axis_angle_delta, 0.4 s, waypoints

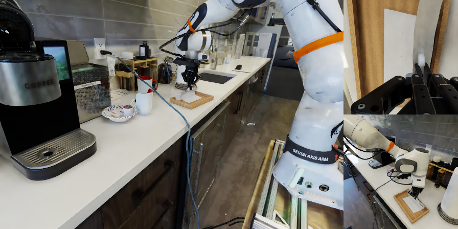R 581 -336 70, 0 -1 -100, 100 -10 0, 9. Camera 86 638 375, 48 -77 -41, -83 -55 6

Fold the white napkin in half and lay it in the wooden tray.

position: -4.3 0.7 -2.2; rotation: 0.91 0.05 0.41 0.5; gripper: 0.0
